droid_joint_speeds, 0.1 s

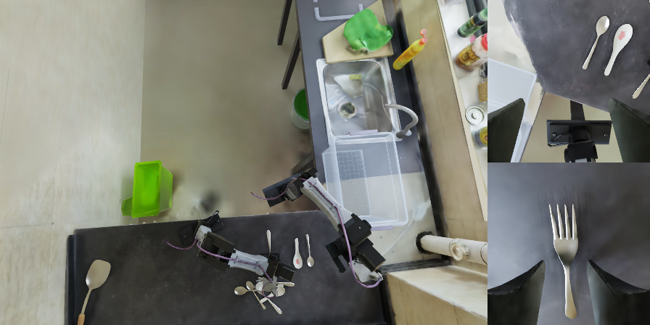R joints 43 107 70 -43 9 67, 255 22 18, 23 1 -97, -39 -92 -10, 44. L joints 12 86 110 -87 5 9, 278 280 296, 47 0 -88, 3 -100 1, 87. Camera -5 -1 1348, -16 7 -99, 41 91 0

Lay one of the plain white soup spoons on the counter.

[-0.01, -0.08, -0.02, 0.00, -0.01, 0.01, 0.48, 0.00, 0.00, 0.00, 0.00, 0.00, 0.00, 0.00]
